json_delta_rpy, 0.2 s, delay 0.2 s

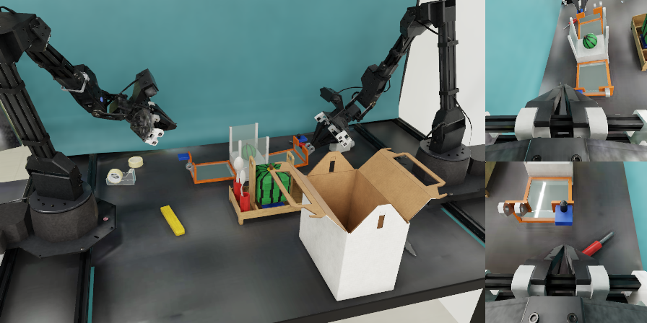R 249 -213 32, -4 78 -62, 100 5 0, 0. L 225 206 156, 29 -83 -48, -94 -14 -32, 0. Camera -811 277 627, 84 -21 -49, -24 -97 0

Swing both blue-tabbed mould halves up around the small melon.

{"left": {"position": {"x": -0.6, "y": 1.5, "z": -29.3}, "rotation": {"roll": 1.8, "pitch": 5.1, "yaw": -0.5}}}
